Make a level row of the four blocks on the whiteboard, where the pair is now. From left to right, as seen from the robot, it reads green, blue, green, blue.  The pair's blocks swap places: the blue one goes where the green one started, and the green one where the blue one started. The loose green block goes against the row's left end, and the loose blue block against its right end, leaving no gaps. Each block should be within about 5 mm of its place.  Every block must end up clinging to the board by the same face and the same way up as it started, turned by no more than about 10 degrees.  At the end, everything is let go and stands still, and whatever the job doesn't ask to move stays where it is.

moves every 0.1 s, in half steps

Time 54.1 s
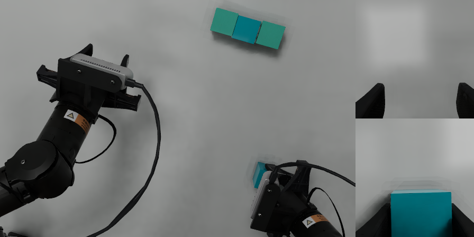C571 R541673282473568568522436573042 L469631327525532591596507472058

R496506501498498500460
R496506501498498500460
R496506501498498499460
R495486487
R494468475
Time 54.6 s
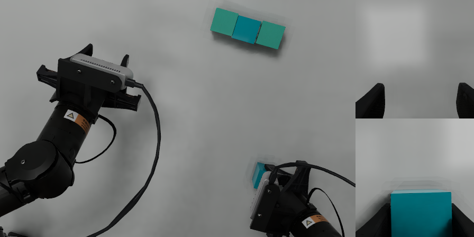C571 R541673282473568568523436573042 L469631327525532591596507472058

R500436498
R506408530498500500490
R517402566
R525414589496502501490
R527424598
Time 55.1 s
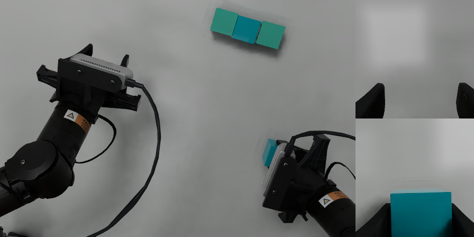C571 R543654292473567569523435572042 L469631327525532591596507472058

R528428600496500501490
R528426600
R528426600
R522428602495502503490
R520432602495502503490
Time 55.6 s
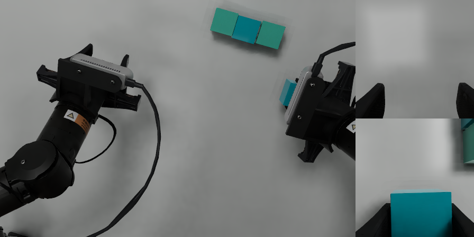C571 R548637315472566570524435572042 L469631327525532591596507472058

R510458580494502501490
R500482556494502500490
R492500535493500498490
R490504525494500500490
R488504519
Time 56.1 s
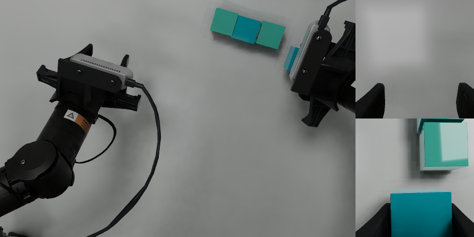C571 R549633325473567569525435572042 L469631327525532591596507472058

R490502517
R489502515
R489502515
R489502515
R492504510
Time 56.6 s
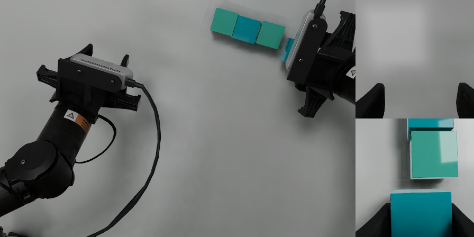C571 R548632329473567569526436572041 L469631327525532591596507472058

R495506505
R496506501
R496506499
R496506499
R496506499
R496506499
R496506499
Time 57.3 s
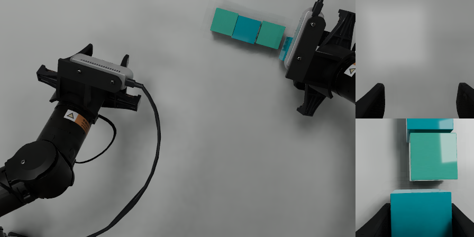C571 R547632330473567569526436573041 L469631327525532591596507472058

R498504500
R498504500
R498504500
R498504500
R498504500
R498504500
R498504500
R498504500
hold
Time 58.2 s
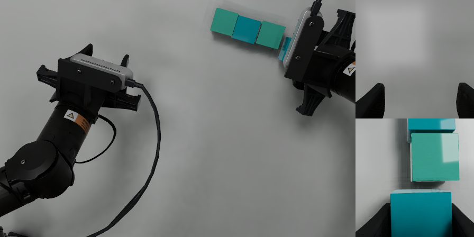C571 R547633330473568568526437573041 L469631327525532591596507472058

hold
hold
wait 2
R498500509
R495500520
R495504528500502502490
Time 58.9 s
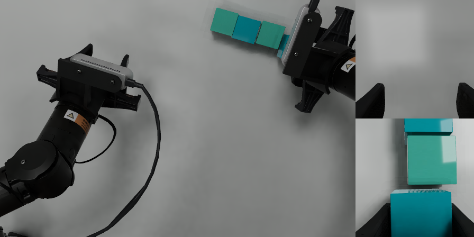C571 R547633331473568568525437573041 L469631327525532591596507472058

R495506530
R499508527
R500508525
R500510516
R501510510
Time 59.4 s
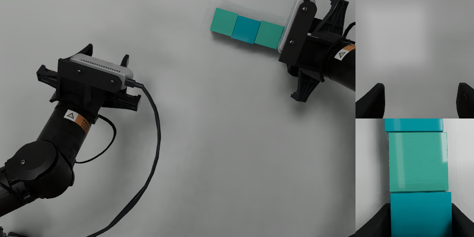C571 R547635337473568568526437573041 L469631327525532591596507472058

R500508506
R500506506
R499506504
R499506504
R499506504500502500519
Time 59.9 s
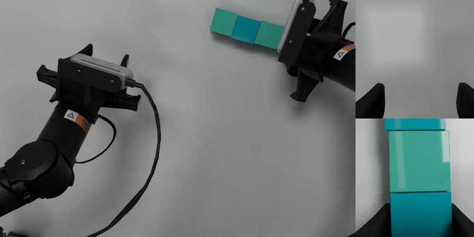C571 R547636337473569568526438574042 L469631327525532591596507472058

R499504504500502500519
R499504504500500502517
R501504504
R503502503
R501502504
R501502504
R504486491504500501500
R505470478508500500500
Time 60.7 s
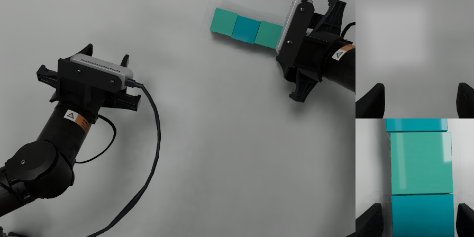C571 R546636337473569567527438574059 L469631327525532591596507472058

R510442452513498501500
R514414432519498501500
R518424435518500499500
R518450448514500498500
R515476463508500498500
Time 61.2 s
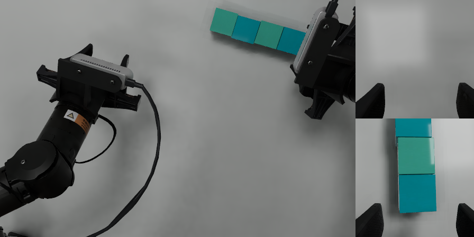C571 R548624326473563573526432568059 L469631327525532591596507472058

R514488476505502497500
R512488482505502497500
R512484484508502498500
R514484484508502498500
R515486486507504496500
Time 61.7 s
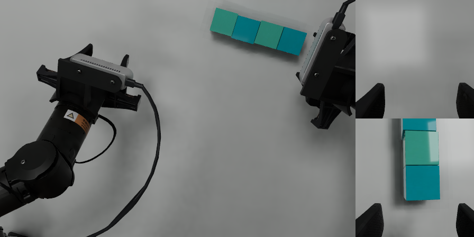C571 R550623322475563574525431568059 L469631327525532591596507472058

R511486487508502498500
R508488492506502499500
R509490496
R508492498
R508492498
R508492498
R508492498
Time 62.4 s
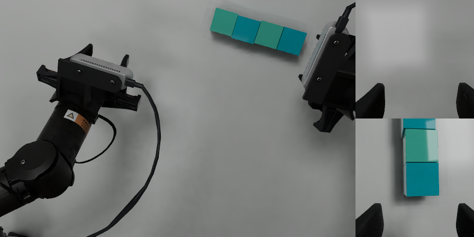C571 R550622321475562574525430567059 L469631327525532591596507472058

R506492499
R504494499
R504494499
R504494499
R504494499
R504496499
R504494499
R502496501
hold
R502498501
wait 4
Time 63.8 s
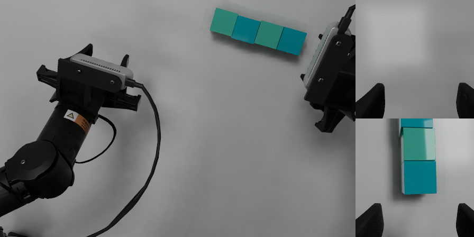C571 R551621320476561575525429566059 L469631327525532591596507472058

hold
hold
hold
hold
hold
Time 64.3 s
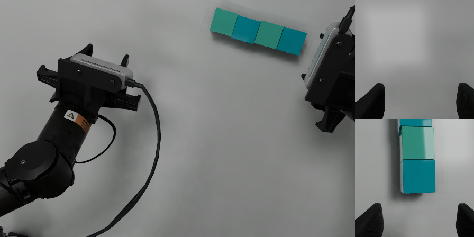C571 R551621321476561576525428565059 L469631327525532591596507472058

hold
hold
hold
hold
hold
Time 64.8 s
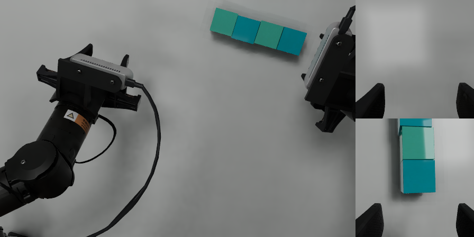C571 R551621321476561576525428565059 L469631327525532591596507472058

hold
hold
hold
hold
hold
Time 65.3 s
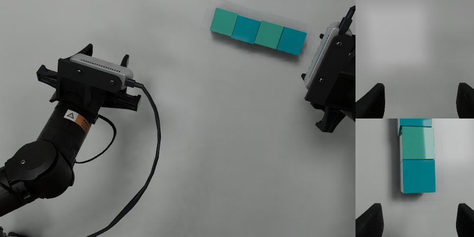C571 R551621321476561576525428565059 L469631327525532591596507472058

done
